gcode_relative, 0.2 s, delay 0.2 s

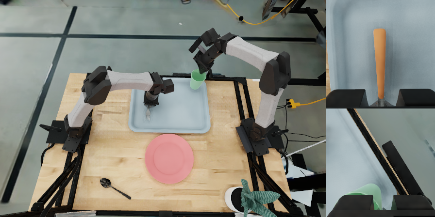R 333 -190 140, 15 37 -92, 85 -52 -7, 3. L 159 102 40, 24 19 -95, -1 -98 -20, 10. Camera -265 35 927, 43 -2 -90, 1 -100 2

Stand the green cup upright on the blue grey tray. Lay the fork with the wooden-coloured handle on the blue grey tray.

T1 G91 G1 X-0.5 Y0.9 Z0.7 A0.2 B-0.4 C0.2 S0.0
T2 G91 G1 X-0.4 Y0.6 Z-1.7 A0.1 B0.1 C-0.2 S0.0
